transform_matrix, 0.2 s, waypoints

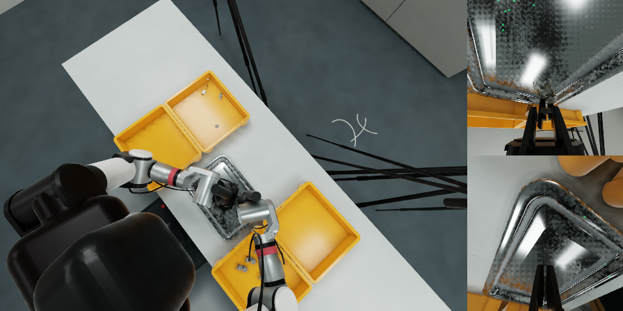R 304 -76 56, 0 0 -100, -86 -51 0, 3. L 284 -44 87, 11 -20 -97, 86 51 0, 19. Camera 301 -21 1019, 12 14 -98, 78 -63 0
right matrix: 0.506 -0.862 0.001 0.304 -0.862 -0.506 -0.001 -0.076 0.001 -0.001 -1.000 0.056; gripper: 0.003
left matrix: -0.496 0.861 0.115 0.284 0.838 0.509 -0.199 -0.044 -0.230 -0.002 -0.973 0.087; gripper: 0.019

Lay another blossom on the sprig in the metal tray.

right matrix: 0.506 -0.862 0.003 0.304 -0.862 -0.506 0.001 -0.076 0.001 -0.002 -1.000 0.056; gripper: 0.000
left matrix: -0.491 0.863 0.118 0.287 0.839 0.505 -0.203 -0.047 -0.235 -0.001 -0.972 0.082; gripper: 0.013
